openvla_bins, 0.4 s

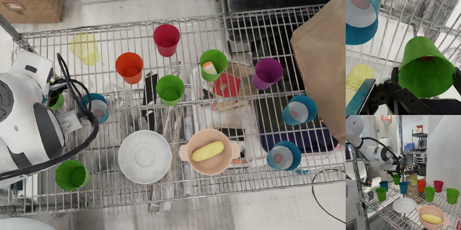R -321 -51 791, -16 -9 98, -90 41 -11, 74. Camera 855, 0 -26 -97

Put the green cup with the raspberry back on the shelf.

128 128 129 128 128 128 98
